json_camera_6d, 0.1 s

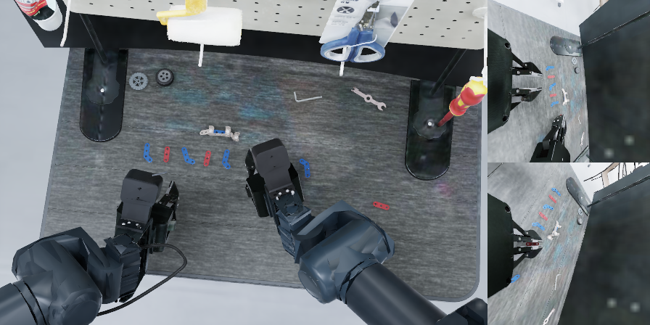R 25 -8 1248, -27 -54 80, 94 -34 9, 8. L -136 46 1184, 17 -49 86, 97 23 -6, 26. Camera 1245, 0 -24 -97
{"right": {"position": [0.025, -0.008, 1.248], "rotation": [-0.223, -0.768, -0.600, 0.936, -0.341, 0.088], "gripper": 0.008}, "left": {"position": [-0.136, 0.046, 1.184], "rotation": [0.168, -0.841, -0.514, 0.971, 0.232, -0.062], "gripper": 0.026}}

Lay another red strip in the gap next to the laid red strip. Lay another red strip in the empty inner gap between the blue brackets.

{"right": {"position": [0.015, -0.006, 1.252], "rotation": [-0.255, -0.759, -0.599, 0.921, -0.379, 0.089], "gripper": 0.004}, "left": {"position": [-0.136, 0.046, 1.184], "rotation": [0.168, -0.841, -0.514, 0.971, 0.232, -0.062], "gripper": 0.026}}
